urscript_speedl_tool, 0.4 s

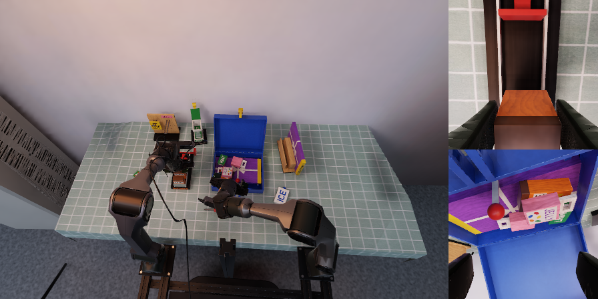R 7 925 405, 12 68 72, -94 -14 30, 81. L -210 961 462, 2 99 13, 100 -2 -2, 44. Camera 1053, -2 86 50, 100 2 0

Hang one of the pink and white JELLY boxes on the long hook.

speedl(in_tool([-0.019, -0.003, 0.023, 0.15, 0.06, 0.69]), a=5) # right
rq_move(43) # right
speedl(in_tool([0.000, 0.000, 0.001, 0.00, 0.00, 0.00]), a=5) # left
rq_move(153) # left
